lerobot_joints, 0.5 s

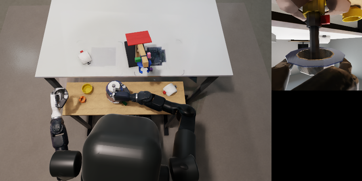R joints -51 -20 72 9 -120 1 -22, 429 107 77, 79 56 -27, -58 82 0, 77, tips 0 70 171, 7 159 175, -6 102 117, -26 105 118, -44 107 116. L joints 8 20 21 -12 -16 -1 -3, 384 370 144, 78 -59 21, 57 81 15, 0, tips -6 92 178, -5 120 179, 9 98 122, 27 101 123, 45 104 119. Camera 12 -37 1085, 37 1 -93, 4 -100 0
{"right_j1.pos": -50.7, "right_j2.pos": -19.7, "right_j3.pos": 72.2, "right_j4.pos": 9.3, "right_j5.pos": -120.1, "right_j6.pos": 1.2, "right_j7.pos": -21.7, "right_grip.pos": 83, "right_thumb_x.pos": -0.2, "right_thumb_y.pos": 70.4, "right_thumb_z.pos": 170.9, "right_index_x.pos": 6.7, "right_index_y.pos": 159.1, "right_index_z.pos": 174.8, "right_middle_x.pos": -6.4, "right_middle_y.pos": 102.4, "right_middle_z.pos": 117.5, "right_ring_x.pos": -26.0, "right_ring_y.pos": 104.9, "right_ring_z.pos": 117.7, "right_little_x.pos": -44.1, "right_little_y.pos": 107.3, "right_little_z.pos": 116.1, "left_j1.pos": 7.9, "left_j2.pos": 19.8, "left_j3.pos": 21.3, "left_j4.pos": -11.5, "left_j5.pos": -16.1, "left_j6.pos": -1.1, "left_j7.pos": -2.6, "left_grip.pos": 0, "left_thumb_x.pos": -6.3, "left_thumb_y.pos": 92.3, "left_thumb_z.pos": 178.2, "left_index_x.pos": -4.8, "left_index_y.pos": 119.7, "left_index_z.pos": 179.1, "left_middle_x.pos": 9.4, "left_middle_y.pos": 98.2, "left_middle_z.pos": 121.7, "left_ring_x.pos": 26.6, "left_ring_y.pos": 101.1, "left_ring_z.pos": 123.5, "left_little_x.pos": 44.6, "left_little_y.pos": 104.2, "left_little_z.pos": 119.4}

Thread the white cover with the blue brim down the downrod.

{"right_j1.pos": -50.5, "right_j2.pos": -19.8, "right_j3.pos": 71.8, "right_j4.pos": 9.4, "right_j5.pos": -120.4, "right_j6.pos": 2.3, "right_j7.pos": -22.1, "right_grip.pos": 90, "right_thumb_x.pos": -0.2, "right_thumb_y.pos": 70.7, "right_thumb_z.pos": 170.9, "right_index_x.pos": 6.6, "right_index_y.pos": 158.6, "right_index_z.pos": 174.9, "right_middle_x.pos": -6.4, "right_middle_y.pos": 102.4, "right_middle_z.pos": 117.5, "right_ring_x.pos": -26.0, "right_ring_y.pos": 104.9, "right_ring_z.pos": 117.6, "right_little_x.pos": -44.1, "right_little_y.pos": 107.3, "right_little_z.pos": 116.0, "left_j1.pos": 7.9, "left_j2.pos": 19.8, "left_j3.pos": 21.3, "left_j4.pos": -11.5, "left_j5.pos": -16.1, "left_j6.pos": -1.1, "left_j7.pos": -2.6, "left_grip.pos": 0, "left_thumb_x.pos": -6.3, "left_thumb_y.pos": 92.0, "left_thumb_z.pos": 178.3, "left_index_x.pos": -4.8, "left_index_y.pos": 119.4, "left_index_z.pos": 178.9, "left_middle_x.pos": 9.4, "left_middle_y.pos": 98.2, "left_middle_z.pos": 121.7, "left_ring_x.pos": 26.6, "left_ring_y.pos": 101.1, "left_ring_z.pos": 123.5, "left_little_x.pos": 44.6, "left_little_y.pos": 104.2, "left_little_z.pos": 119.4}
